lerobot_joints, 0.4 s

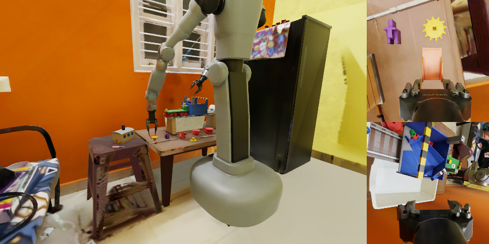R joints 6 56 -86 64 -57 39 18, 521 -78 332, 2 69 -72, -17 71 68, 79. L joints 27 -65 78 -20 88 -34 -10, 424 385 24, -2 3 -100, 20 98 2, 50. Camera -814 885 450, 81 -53 -25, -54 -84 1
{"right_j1.pos": 6.1, "right_j2.pos": 55.7, "right_j3.pos": -85.6, "right_j4.pos": 63.8, "right_j5.pos": -56.7, "right_j6.pos": 38.5, "right_j7.pos": 18.0, "right_grip.pos": 77, "left_j1.pos": 27.0, "left_j2.pos": -65.4, "left_j3.pos": 78.4, "left_j4.pos": -20.3, "left_j5.pos": 87.5, "left_j6.pos": -33.9, "left_j7.pos": -10.2, "left_grip.pos": 49}

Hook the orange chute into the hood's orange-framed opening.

{"right_j1.pos": 6.1, "right_j2.pos": 55.9, "right_j3.pos": -85.7, "right_j4.pos": 63.7, "right_j5.pos": -56.7, "right_j6.pos": 38.5, "right_j7.pos": 18.1, "right_grip.pos": 78, "left_j1.pos": 24.3, "left_j2.pos": -58.9, "left_j3.pos": 77.2, "left_j4.pos": -32.6, "left_j5.pos": 85.9, "left_j6.pos": -35.1, "left_j7.pos": -3.6, "left_grip.pos": 7}
